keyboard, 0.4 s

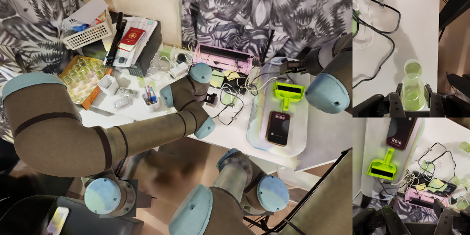R 388 506 418, 0 88 47, -100 2 -3, 67. L 75 813 418, 0 100 0, -33 0 -94, 42. Camera 937, -2 90 44, 100 2 0

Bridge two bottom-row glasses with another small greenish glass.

R> x1 L> f9 z25
